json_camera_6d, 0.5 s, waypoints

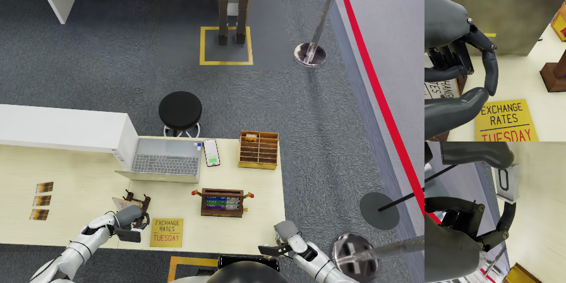R 307 441 1299, 4 40 92, -6 -91 40, 35, tips 69 91 121, 68 127 144, 46 91 76, 21 106 83, 1 113 79. L -271 349 1151, 58 58 58, -46 81 -35, 0, tips 58 -117 75, 55 -127 120, 32 -104 59, 13 -114 66, -8 -116 61. Camera 1385, 0 -47 -88
{"right": {"position": [0.307, 0.441, 1.299], "rotation": [-0.998, 0.070, 0.011, -0.060, -0.915, 0.399], "gripper": 0.035, "thumb": [0.069, 0.091, 0.121], "index": [0.068, 0.127, 0.144], "middle": [0.046, 0.091, 0.076], "ring": [0.021, 0.106, 0.083], "little": [0.001, 0.113, 0.079]}, "left": {"position": [-0.271, 0.349, 1.151], "rotation": [0.673, 0.061, -0.737, -0.461, 0.814, -0.354], "gripper": 0.000, "thumb": [0.058, -0.117, 0.075], "index": [0.055, -0.127, 0.120], "middle": [0.032, -0.104, 0.059], "ring": [0.013, -0.114, 0.066], "little": [-0.008, -0.116, 0.061]}}

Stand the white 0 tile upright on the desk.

{"right": {"position": [0.303, 0.440, 1.300], "rotation": [-0.950, -0.276, 0.147, 0.312, -0.867, 0.388], "gripper": 0.028, "thumb": [0.069, 0.090, 0.122], "index": [0.068, 0.127, 0.144], "middle": [0.046, 0.091, 0.076], "ring": [0.021, 0.106, 0.083], "little": [0.001, 0.113, 0.079]}, "left": {"position": [-0.271, 0.349, 1.151], "rotation": [0.673, 0.061, -0.737, -0.461, 0.814, -0.354], "gripper": 0.000, "thumb": [0.058, -0.117, 0.076], "index": [0.055, -0.127, 0.120], "middle": [0.032, -0.104, 0.059], "ring": [0.013, -0.114, 0.066], "little": [-0.008, -0.116, 0.061]}}
